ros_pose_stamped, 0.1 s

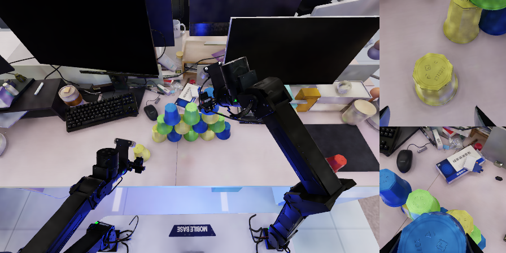R 405 -65 336, 61 36 -71, 50 -86 0, 53. L 287 242 109, 69 -16 -70, -22 -98 0, 71. Camera -1 8 805, 53 0 -85, -1 -100 0
right_pose: {position: {x: 0.4053, y: -0.0650, z: 0.3362}, orientation: {x: -0.893, y: -0.241, z: -0.368, w: 0.100}}
right_gripper: {position: 0.0531}
left_pose: {position: {x: 0.2870, y: 0.2416, z: 0.1088}, orientation: {x: 0.918, y: -0.102, z: 0.382, w: 0.045}}
left_gripper: {position: 0.0709}

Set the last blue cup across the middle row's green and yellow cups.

right_pose: {position: {x: 0.4056, y: -0.0653, z: 0.3362}, orientation: {x: -0.892, y: -0.241, z: -0.368, w: 0.100}}
right_gripper: {position: 0.0392}
left_pose: {position: {x: 0.2868, y: 0.2429, z: 0.1066}, orientation: {x: 0.919, y: -0.099, z: 0.380, w: 0.042}}
left_gripper: {position: 0.0727}
